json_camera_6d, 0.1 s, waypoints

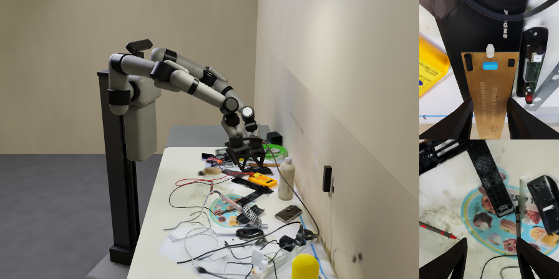R 120 104 1634, 13 90 41, 38 33 -86, 49. L 247 117 1949, 26 90 36, -2 -36 93, 34. Camera 827, 0 -94 -34
{"right": {"position": [0.120, 0.104, 1.634], "rotation": [0.915, -0.267, 0.304, 0.383, 0.333, -0.862], "gripper": 0.049}, "left": {"position": [0.247, 0.117, 1.949], "rotation": [-0.967, 0.246, 0.071, -0.024, -0.363, 0.932], "gripper": 0.034}}

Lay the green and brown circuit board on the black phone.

{"right": {"position": [0.120, 0.104, 1.634], "rotation": [0.914, -0.268, 0.304, 0.383, 0.332, -0.862], "gripper": 0.050}, "left": {"position": [0.248, 0.126, 1.952], "rotation": [-0.964, 0.257, 0.064, -0.034, -0.361, 0.932], "gripper": 0.000}}
